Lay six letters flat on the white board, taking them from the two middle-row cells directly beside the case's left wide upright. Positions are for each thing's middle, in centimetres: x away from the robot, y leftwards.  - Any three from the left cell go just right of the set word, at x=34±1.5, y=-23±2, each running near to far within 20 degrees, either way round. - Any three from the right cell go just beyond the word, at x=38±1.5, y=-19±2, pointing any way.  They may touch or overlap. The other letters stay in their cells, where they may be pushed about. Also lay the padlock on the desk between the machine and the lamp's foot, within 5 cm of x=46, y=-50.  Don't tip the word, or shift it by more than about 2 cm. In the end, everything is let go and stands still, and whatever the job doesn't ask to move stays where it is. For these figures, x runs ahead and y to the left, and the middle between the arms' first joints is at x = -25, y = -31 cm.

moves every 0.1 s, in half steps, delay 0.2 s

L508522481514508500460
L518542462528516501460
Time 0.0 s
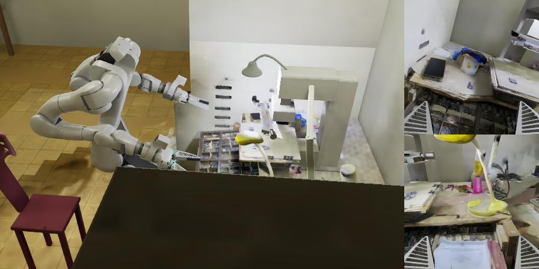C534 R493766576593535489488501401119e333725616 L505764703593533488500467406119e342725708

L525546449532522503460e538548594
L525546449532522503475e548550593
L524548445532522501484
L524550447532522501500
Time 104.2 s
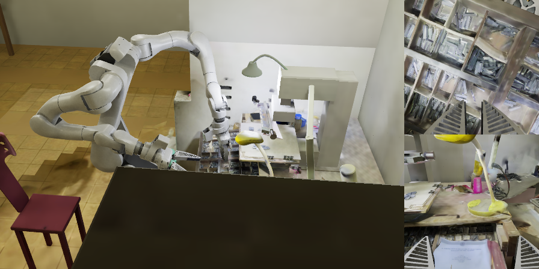C534 R493766576593535489488501401119e333725616 L528826671514599498464507593021e492680728

L494498501496460500500e494524519
L492500503496476502500e496520517
L489506507500492504500
L492504505
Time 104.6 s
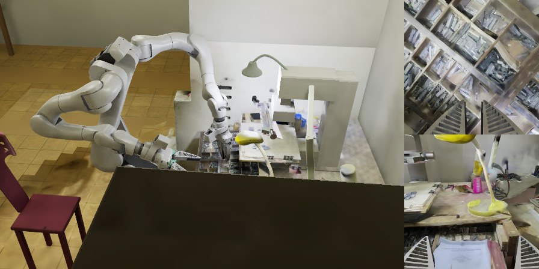C534 R493766576593535489488501401119e333725616 L528825670515599498441510580021e491683730

L496502502
hold
L496500502
L496500502
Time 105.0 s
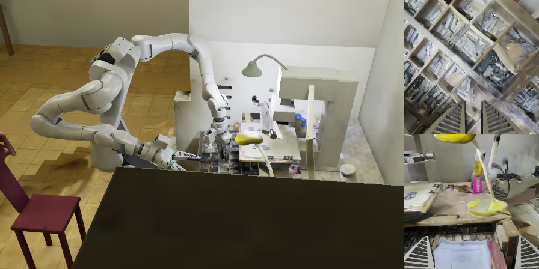C534 R493766576593535489488501401119e333725616 L528825671514599498440510579021e491684730

L496500502
L496500502
L496500502
L496500502
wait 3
L500510500500510500488
L502518498502522500488
L508522497502516500494
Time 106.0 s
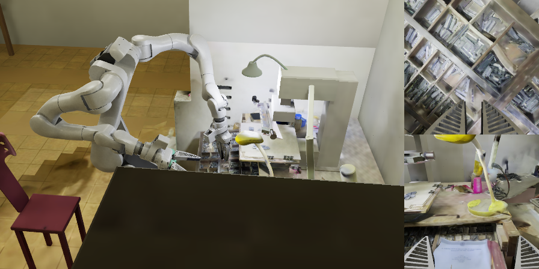C534 R493766576593535489488501401119e333725616 L527826671513599498440509580018e491684730

L510524495500506500500
L508526497
L504524498
L502520498
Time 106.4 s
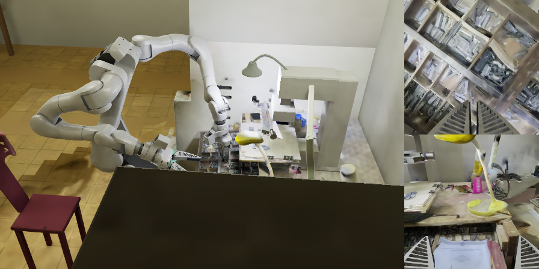C534 R493766576593535489488501401119e333725616 L528830671513599498447508584008e492686728

L500516498
L500514498
L500512498
L500512498
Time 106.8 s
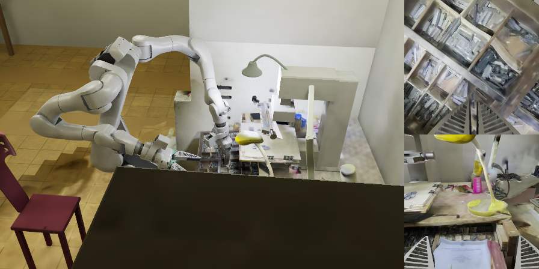C534 R493766576593535489488501401119e333725616 L529833671513599498447508584008e492688727

L500512498
L500512498
L500508498
L500506500
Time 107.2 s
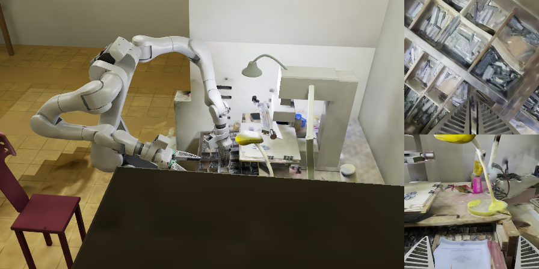C534 R493766576593535489488501401119e333725616 L529835671513599498447508584008e492689726

hold
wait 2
L500504498
L500504498
L500504498
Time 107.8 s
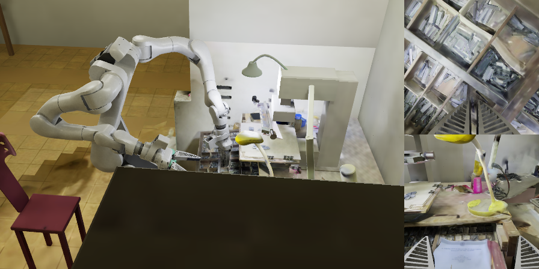C534 R493766576593535489488501401119e333725616 L529836671513599498447508584008e493690726

L500504500
L500504500
L500504500
L500504498
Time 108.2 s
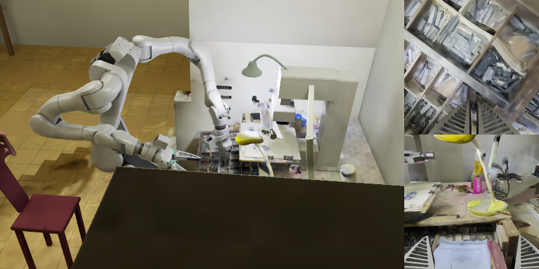C534 R493766576593535489488501401119e333725616 L529837671513599498447508584008e493690726

hold
L500502500
hold
L502502500500500500491
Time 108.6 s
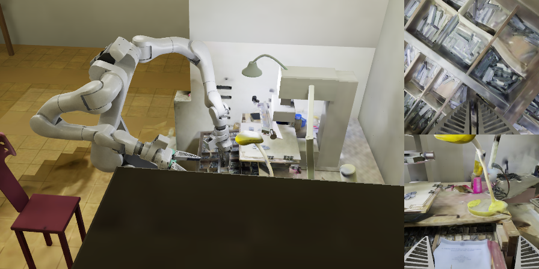C534 R493766576593535489488501401119e333725616 L529837671513599498447508584008e493691726

L502502500500500500491
hold
hold
L500494498
